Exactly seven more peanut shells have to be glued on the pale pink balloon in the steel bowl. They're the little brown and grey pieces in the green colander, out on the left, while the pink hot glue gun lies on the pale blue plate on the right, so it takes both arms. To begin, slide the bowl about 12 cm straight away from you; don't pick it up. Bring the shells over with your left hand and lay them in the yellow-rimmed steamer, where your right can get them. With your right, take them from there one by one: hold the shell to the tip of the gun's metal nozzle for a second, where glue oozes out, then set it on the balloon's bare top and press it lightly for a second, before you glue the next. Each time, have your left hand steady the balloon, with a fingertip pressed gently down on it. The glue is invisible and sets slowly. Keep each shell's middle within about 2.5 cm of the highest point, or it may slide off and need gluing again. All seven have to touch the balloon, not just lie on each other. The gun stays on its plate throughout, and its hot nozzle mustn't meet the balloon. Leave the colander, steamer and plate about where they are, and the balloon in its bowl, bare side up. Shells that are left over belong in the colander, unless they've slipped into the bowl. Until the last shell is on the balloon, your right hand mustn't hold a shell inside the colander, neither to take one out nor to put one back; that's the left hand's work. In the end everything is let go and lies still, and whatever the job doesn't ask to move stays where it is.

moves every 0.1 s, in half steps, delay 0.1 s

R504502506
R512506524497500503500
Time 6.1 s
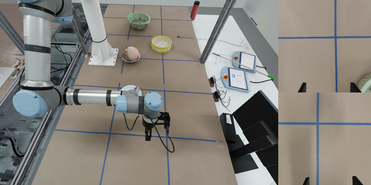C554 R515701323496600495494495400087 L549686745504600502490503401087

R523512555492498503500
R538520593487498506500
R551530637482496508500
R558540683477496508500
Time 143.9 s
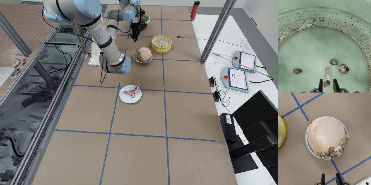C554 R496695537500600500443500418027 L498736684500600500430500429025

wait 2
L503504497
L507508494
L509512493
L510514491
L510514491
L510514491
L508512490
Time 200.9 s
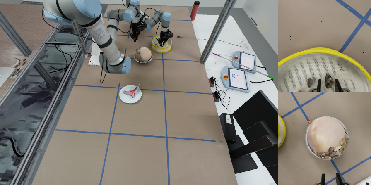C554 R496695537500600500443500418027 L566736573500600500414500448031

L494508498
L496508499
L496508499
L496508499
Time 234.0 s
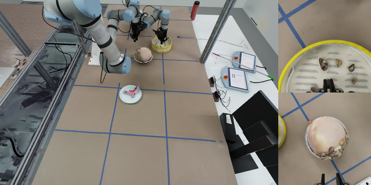C554 R496695537500600500443500418027 L564732578500600500420500561010

L496504494
L496504494
L497504497
L497502497
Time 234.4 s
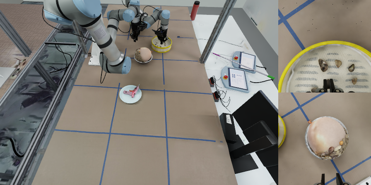C554 R496695537500600500443500418027 L564733578500600500422500563010

hold
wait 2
L502506501
L502512501
L502518501
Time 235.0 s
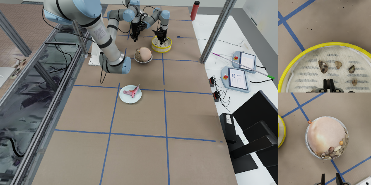C554 R496695537500600500443500418027 L564733577500600500422500563009

L502516501
L500518500
L500518500
L500516500
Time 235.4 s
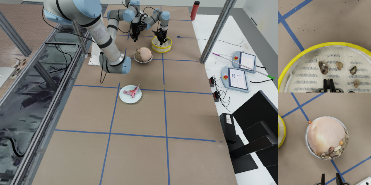C554 R496695537500600500443500418027 L564735577500600500422500563009

L499512502500500500514
L499508502500500500510
L501504503500500500510
L501502503500500500510
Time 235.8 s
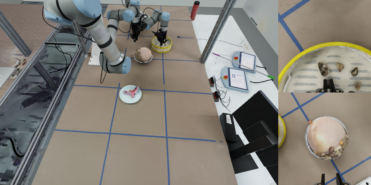C554 R496695537500600500443500418027 L564737577500600500422500563016

hold
hold
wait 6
L500478500500500500506
L501458498500500500506
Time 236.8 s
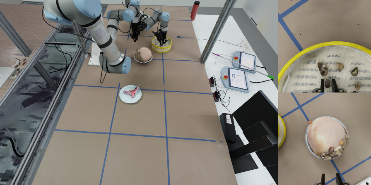C554 R496695537500600500443500418027 L564737577500600500422500563019

L501458498500500500506
L501466498500500500506
L501478498
L500488500
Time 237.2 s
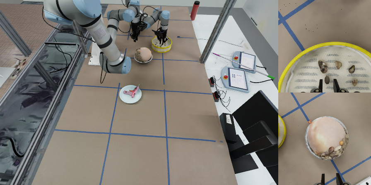C554 R496695537500600500443500418027 L564732577500600500422500563025

L500494500
hold
hold
L500504500
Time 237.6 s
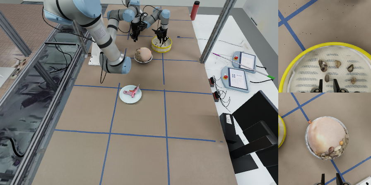C554 R496695537500600500443500418027 L564731577500600500422500563025

L500504500
L500504500
L500504500
hold
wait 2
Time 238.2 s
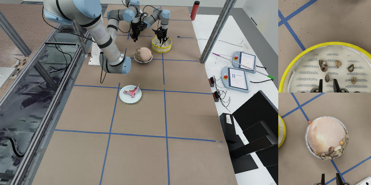C554 R496695537500600500443500418027 L564732577500600500422500563025

L500500500500498500500
L503500503500490500500
L505500509500476500500
L511500515500462500500
L517498522500446500500
L523496529500432500500
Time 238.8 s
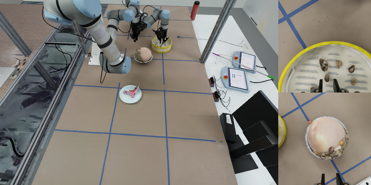C554 R496695537500600500443500418027 L564732578500600500416500554025

L527496535500420500500
L530496538500412500500
L531496540500406500500
L531496540500404500500
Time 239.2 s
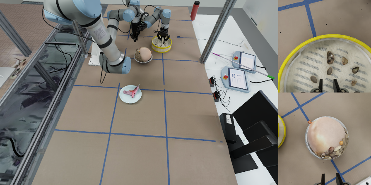C554 R496695537500600500443500418027 L567732581500600500404500528025

L531494540500404500500
L529494540500408500500
L528494537500414500500
L525494534498424499500
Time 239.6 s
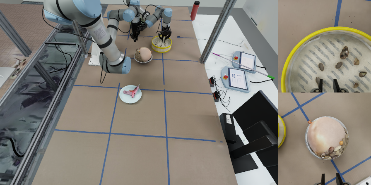C554 R496695537500600500443500418027 L570732586500600501401500489025

L521496528498436499500
L515496521498454499500
L511496515500470500500
L507496509500482500500
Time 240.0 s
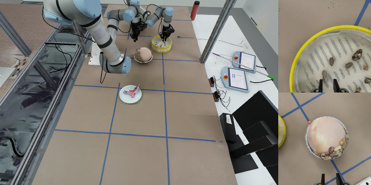C554 R496695537500600500443500418027 L573732589500600500408500460025

L506496507500490500500
L505496504
L503498503
L503498503
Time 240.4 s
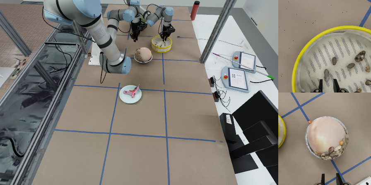C554 R496695537500600500443500418027 L573731590500600500410500457025

hold
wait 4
L501504496
L502508494
L502508494
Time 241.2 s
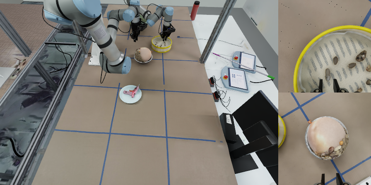C554 R496695537500600500443500418027 L573732590500600500410500456025

L502508490
L503508488
L501510487
L501510487
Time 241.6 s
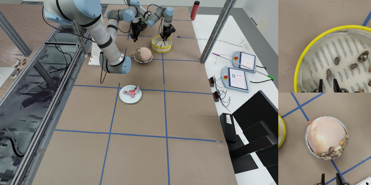C554 R496695537500600500443500418027 L574732590500600500410500456025

L498512488
L497512490
L497512492
L497512492
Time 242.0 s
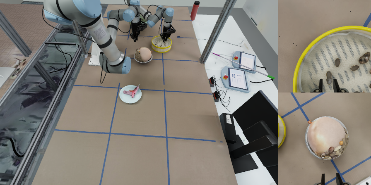C554 R496695537500600500443500418027 L574734590500600500410500456025

L499510493
L499508493
L499508493
L497508492
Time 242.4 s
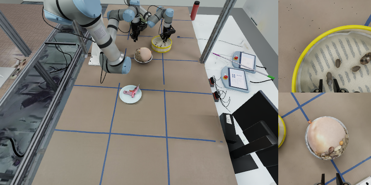C554 R496695537500600500443500418027 L574735590500600500410500456025

L497508492
L497508492
L497508492
L497508492
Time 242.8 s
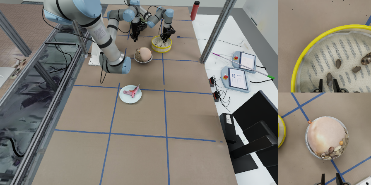C554 R496695537500600500443500418027 L574736590500600500410500456025

L497508492
L497506492
L497506492
L497506492
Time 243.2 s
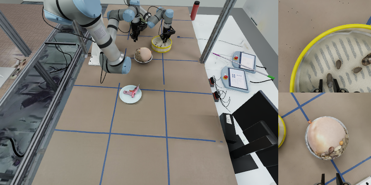C554 R496695537500600500443500418027 L574736590500600500410500456025

L499506493
L499504493
L499502493
L497502492
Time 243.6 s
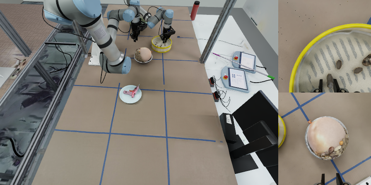C554 R496695537500600500443500418027 L574737590500600500410500456025

L497500492
L497500492
L498500495
hold
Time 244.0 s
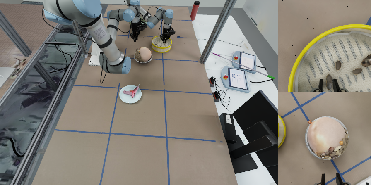C554 R496695537500600500443500418027 L574737589500600500410500456025

hold
hold
hold
L500500500500500500475
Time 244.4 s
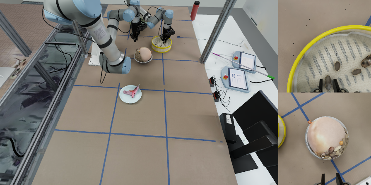C554 R496695537500600500443500418027 L574737589500600500410500456025

L500500500500500500475
L500500500500500500475
hold
L499500502500500500488
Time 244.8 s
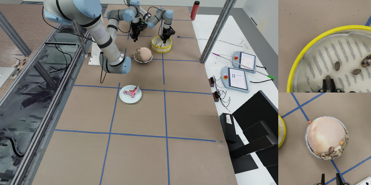C554 R496695537500600500443500418027 L574737589500600500410500456012

L500500500500500500488
L500500500500500500488
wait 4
L499494502
L499488502
L499476502
L501464503
L502468505
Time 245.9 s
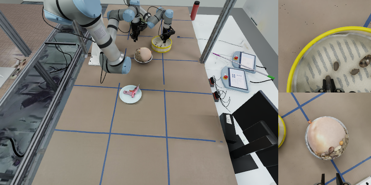C554 R496695537500600500443500418027 L574736588500600500410500457012

L504474506
L502484505
L502492505
L503496503
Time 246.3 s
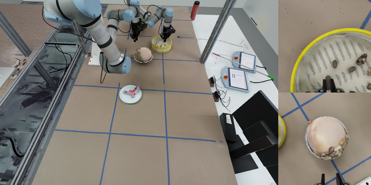C554 R496695537500600500443500418027 L574733588500600500410500457012

L503498503
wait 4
L498502499500504500490
L496502499500510500490
L491502496500520500490
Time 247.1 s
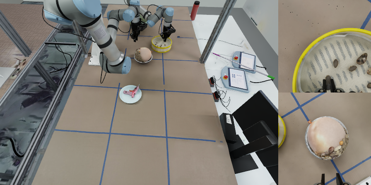C554 R496695537500600500443500418027 L574732589500600500410500457012

L485502494500534500490
L477502488500546500490
L469504486500560500490
L464504483500570500490
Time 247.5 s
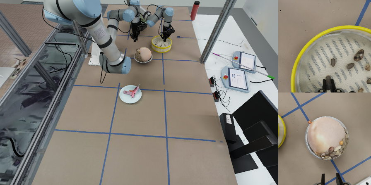C554 R496695537500600500443500418027 L573732588500600500404500471012

L460504482500578500490
L458504481500586500490
L456502480500590500490
L454502480500592500490
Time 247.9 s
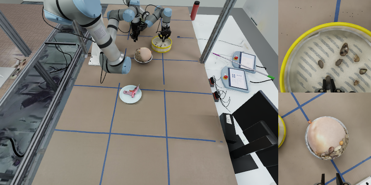C554 R496695537500600500443500418027 L568733587500600500400500503012

L454502480500592500490
L456502480500588500490
L457502483500582500490
L461502484500576500490
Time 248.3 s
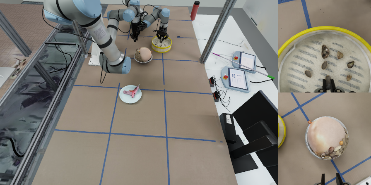C554 R496695537500600500443500418027 L563733585500600500408500540012

L465500486500566500490
L470500488500554500490
L478500491500540500490
L484500491500526500490
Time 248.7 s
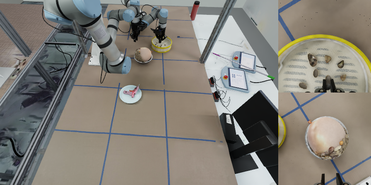C554 R496695537500600500443500418027 L560733584500600500420500560012

L490502494500514500490
L493502495500508500490
L495502496
L495502496
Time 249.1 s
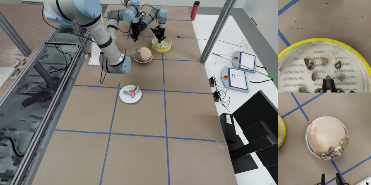C554 R496695537500600500443500418027 L559733583500600500426500567012

L496500499
L496500499
hold
hold
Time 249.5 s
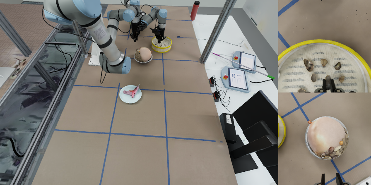C554 R496695537500600500443500418027 L558733583500600500426500568012

L500508500
L500514500
L502520501
L502518501
L502518501
L502518501
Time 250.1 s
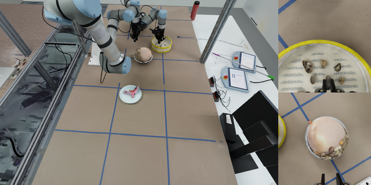C554 R496695537500600500443500418027 L558734583500600500426500567012

L503516499
L503512499500500500514
L503508499500500500510
L503504499500500500510
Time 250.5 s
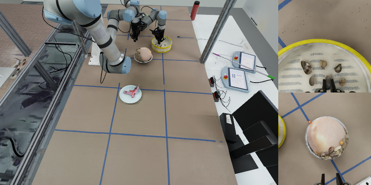C554 R496695537500600500443500418027 L558736583500600500426500567012

L501502498500500500510
L501500498
hold
hold
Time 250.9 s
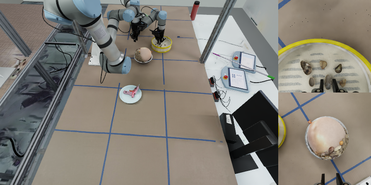C554 R496695537500600500443500418027 L558737583500600500426500567022

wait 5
L502480501
L502460501
L502460501
L504466501
L503478503
L501488503
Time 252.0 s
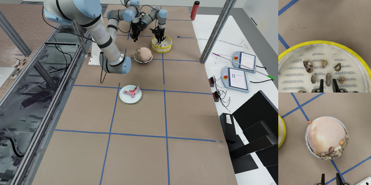C554 R496695537500600500443500418027 L558733583500600500426500567022

L501494503
hold
hold
hold
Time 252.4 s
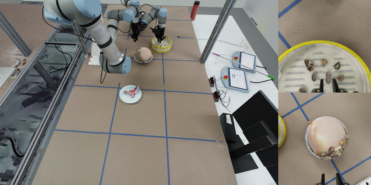C554 R496695537500600500443500418027 L558731583500600500426500567022

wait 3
L503502499500496500500
L505502498500488500500
L510502496500476500500
L517500494500462500500
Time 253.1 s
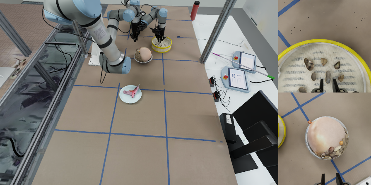C554 R496695537500600500443500418027 L559732583500600500425500566022

L525498491500448500500
L532496489500434500500
L539496488500424500500
L542494487500414500500
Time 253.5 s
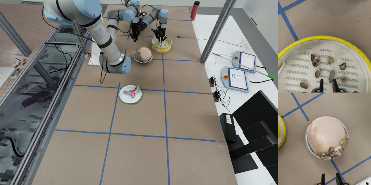C554 R496695537500600500443500418027 L561732583500600500413500550022

L545494486500408500500
L546494486500406500500
L546494486500406500500
L544492487500410500500
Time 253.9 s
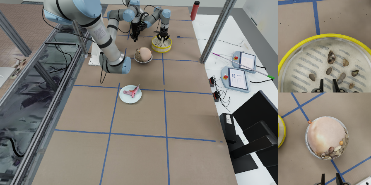C554 R496695537500600500443500418027 L566732581500600500401499515022

L541492489498418499500
L537492489498426499500
L530492490498440499500
L523494492500456500500
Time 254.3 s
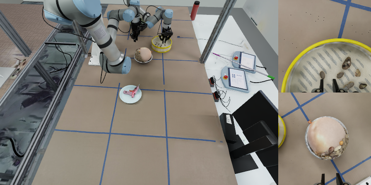C554 R496695537500600500443500418027 L571732580500600500402500480022

L516494493500472500500
L509494495500484500500
L506494496500492500500
L503496497
